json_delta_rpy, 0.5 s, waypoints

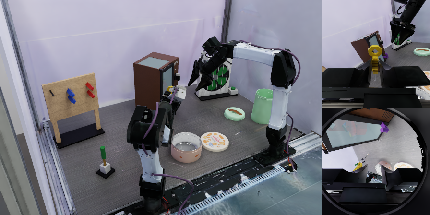R 366 -99 237, 45 48 -75, -27 -73 -63, 45. L 304 72 258, 74 -59 32, -48 -80 -36, 19. Camera -624 606 853, 75 -40 -52, -47 -88 0

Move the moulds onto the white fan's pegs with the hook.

{"right": {"position": {"x": -32.5, "y": 7.9, "z": -19.9}, "rotation": {"roll": 4.9, "pitch": 28.4, "yaw": -2.3}, "grip": 0.52}, "left": {"position": {"x": -29.2, "y": -121.8, "z": -6.7}, "rotation": {"roll": 7.3, "pitch": -3.3, "yaw": -10.2}, "grip": 0.00}}
